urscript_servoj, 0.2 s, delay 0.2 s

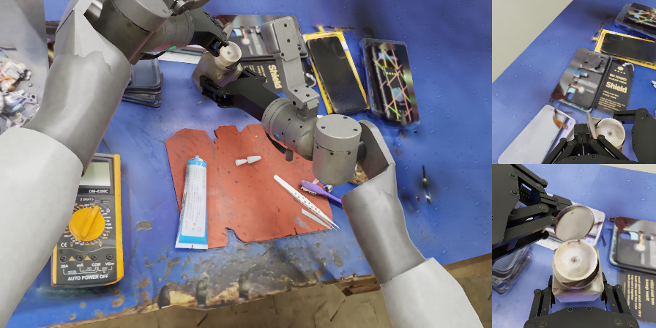R joints 13 7 -19 -77 7 33 7, 575 -85 37, 75 33 -57, 40 -92 -1, 50. L joints -44 7 42 -57 -15 31 -31, 612 -61 114, 48 -67 -57, -82 -58 0, 0. Camera 153 201 708, 34 -39 -85, -15 -92 36
servoj([0.2349, 0.1210, -0.3327, -1.3361, 0.1227, 0.5748, 0.1265]) # right
rq_move(79) # right
servoj([-0.7724, 0.1209, 0.7244, -0.9886, -0.2643, 0.5449, -0.5355]) # left
rq_move(255) # left

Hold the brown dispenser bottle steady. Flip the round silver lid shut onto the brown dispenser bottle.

servoj([0.2435, 0.1450, -0.3611, -1.3371, 0.1670, 0.5709, 0.1004]) # right
rq_move(111) # right
servoj([-0.7459, 0.1358, 0.7413, -1.1027, -0.3083, 0.6182, -0.4778]) # left
